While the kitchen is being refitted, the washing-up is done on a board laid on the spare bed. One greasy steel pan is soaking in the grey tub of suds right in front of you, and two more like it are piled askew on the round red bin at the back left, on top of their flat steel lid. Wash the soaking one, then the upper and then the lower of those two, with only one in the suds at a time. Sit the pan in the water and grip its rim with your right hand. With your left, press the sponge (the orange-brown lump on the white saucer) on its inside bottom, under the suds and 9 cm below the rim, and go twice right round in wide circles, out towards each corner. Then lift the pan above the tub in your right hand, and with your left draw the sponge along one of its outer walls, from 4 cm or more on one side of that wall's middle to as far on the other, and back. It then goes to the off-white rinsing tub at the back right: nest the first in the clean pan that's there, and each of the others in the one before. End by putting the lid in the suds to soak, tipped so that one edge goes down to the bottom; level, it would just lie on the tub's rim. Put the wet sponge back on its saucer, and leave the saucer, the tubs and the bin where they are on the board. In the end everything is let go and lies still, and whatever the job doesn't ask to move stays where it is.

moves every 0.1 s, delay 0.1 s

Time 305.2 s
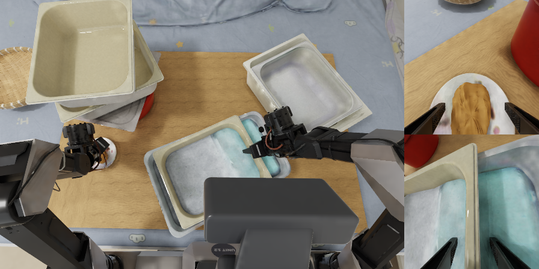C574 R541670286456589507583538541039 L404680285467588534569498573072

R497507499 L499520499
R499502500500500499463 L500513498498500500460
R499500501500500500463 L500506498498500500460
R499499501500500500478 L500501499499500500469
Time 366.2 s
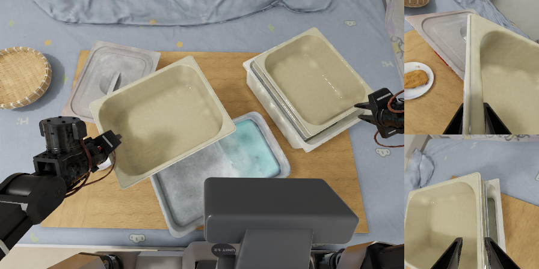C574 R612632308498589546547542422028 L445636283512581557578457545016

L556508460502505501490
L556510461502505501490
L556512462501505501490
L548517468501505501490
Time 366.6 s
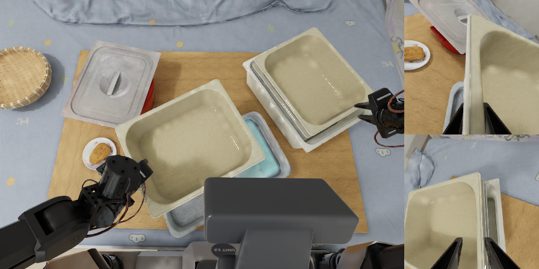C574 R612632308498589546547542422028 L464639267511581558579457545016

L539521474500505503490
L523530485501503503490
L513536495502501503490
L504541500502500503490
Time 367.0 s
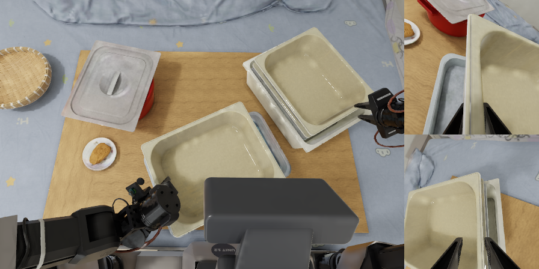C574 R612632308498589546547542422028 L477648257515581556581457541016

L499544501502500504490
L497543502502499503490
L497541501501498504490
L498533501500499504490
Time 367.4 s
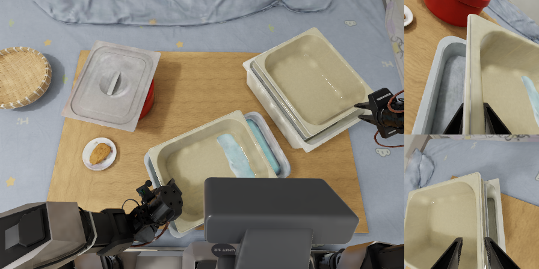C574 R612632308498589546547542422028 L477663258515581557581457540016

L498527501501500504490
L498521501
L499519501
L498512501501499502514
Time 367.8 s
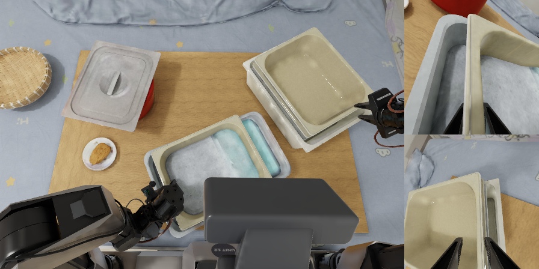C574 R612632308498589546547542422028 L477673258514581557581458540016

L498506500501499502512
L497503500501500503509
L495505498500501505500
L492493489500501505500
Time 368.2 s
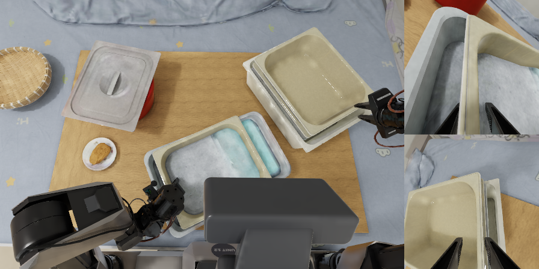C574 R612632308498589546547542422028 L479673259515580558579455541026

L490482480500501505500
R488502494500492500500 L490468473500502503500
R475503487500483500500 L490459472500502503500
R459504478500474500500 L474466490496511507513
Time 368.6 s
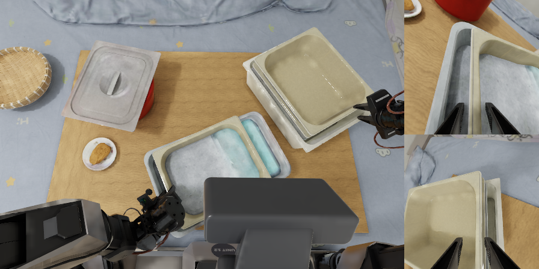C574 R609634306494589545555540427028 L475663249512582556580459543026

R450504474501469500500 L459475509491520512513
R446507473501467500500 L441484526489518515523
R446508475501467500500 L437489534489518517517
R446512478500467501500 L432495536490518518524
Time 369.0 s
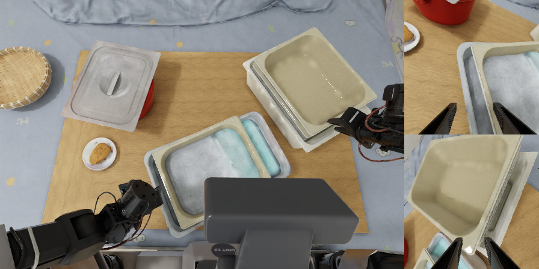C574 R592637297479589540580540454028 L463656254516590540595475518049

R446515480500467501500 L430500534490519518516
R446519483500466500507 L429506532492519516511
R446523484499466500507 L431511530494518513500
R447527487498467499509 L435516526496518508500
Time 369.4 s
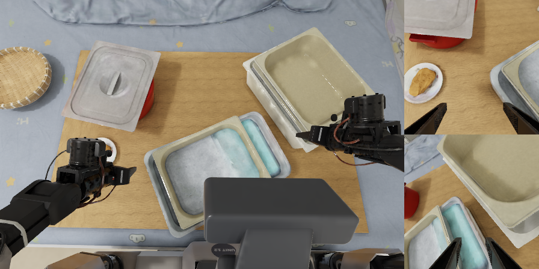C574 R571642290463589528592539497032 L440653268510594532599495484069

R447530489498466499505 L436519524497518504500
R454527492498471499506 L445520517496514502500
R462523495499477500500 L455520512496510501500
R478513497499488500500 L475517502495505500500
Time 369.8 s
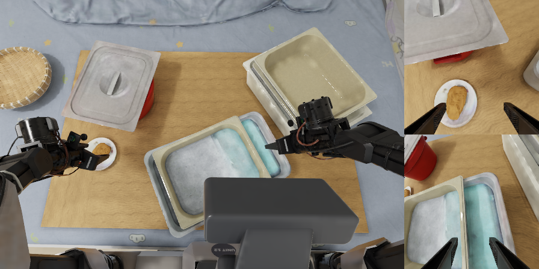C574 R552653285456590508584538538041 L417656281514593533589503455070

R491506498499496500500 L490514495494500500500
R498500501 L498511491494499500500
R499499501 L499509492495500500500
R499499501 L500508492495500500500
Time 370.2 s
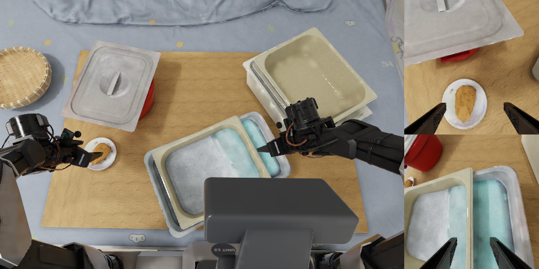C574 R550654285456590506583538540041 L414657281514594532589502455070

L500508492495500500500
L500507495497500500500
L500505496
L500503497
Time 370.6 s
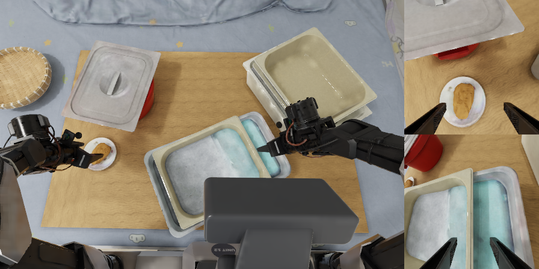C574 R550654285456590506583538541041 L414659280514595529590501455070

hold
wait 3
R493510500 L496513502
R486521501499501500500 L492525505
R484529499 L489539505
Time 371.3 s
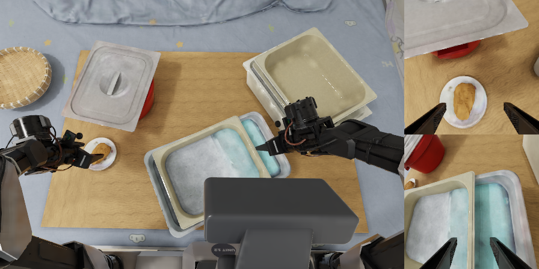C574 R547655286455589508583538541041 L413661281513594530589502455070

R486533496497500499500 L488547506
R488529497 L491541503
R490527497 L494533499497499499500
R491526498498500498494 L497526499
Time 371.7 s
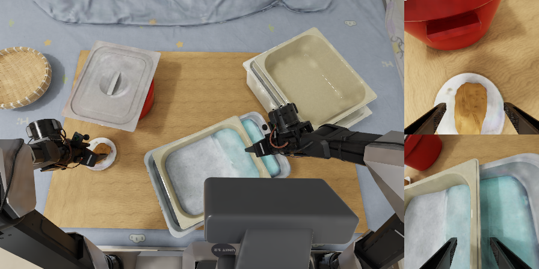C574 R542665286454589507582539541041 L409676283514595529589501455070

R491526498498500498494 L498521500
R495517498 L499521499
R500509497 L500520498
R502503498499501499464 L500513498499500499460
